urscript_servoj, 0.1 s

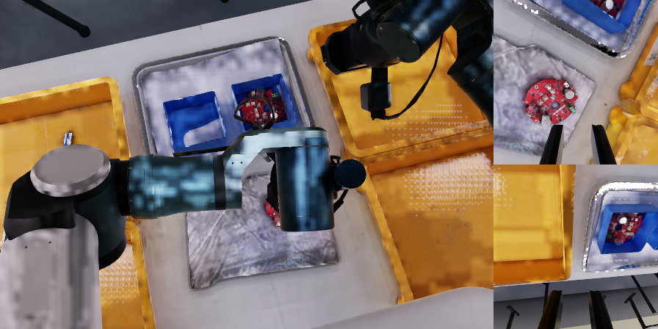R joints -49 -42 13 -100 -42 87 121, 462 -216 187, 37 14 -92, -4 99 13, 27. L joints -83 22 -79 -101 42 79 -37, 283 -89 122, 26 -17 -95, 39 -88 27, 27. Camera 63 67 875, 34 -9 -94, -26 -97 0
servoj([-0.8482, -0.7340, 0.2246, -1.7448, -0.7376, 1.5228, 2.1180]) # right
rq_move(114) # right
servoj([-1.4539, 0.3822, -1.3799, -1.7588, 0.7319, 1.3833, -0.6503]) # left
rq_move(110) # left

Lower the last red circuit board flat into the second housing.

rq_move(107) # right
servoj([-1.5244, 0.3246, -1.5149, -1.7622, 0.7329, 1.3717, -0.4586]) # left
rq_move(107) # left
